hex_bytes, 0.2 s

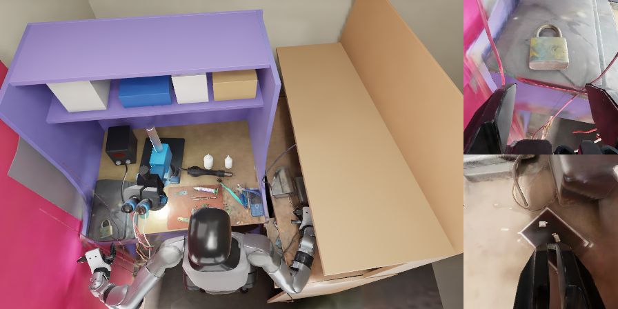R 306 1175 367, -1 70 72, 100 2 -1, 6. L -499 1140 230, -24 44 87, 96 -1 26, 57. Camera 1204, 0 87 50, 100 0 0

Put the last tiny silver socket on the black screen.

7CD7FC83A7EA7F7819FF48008008008008008004A2
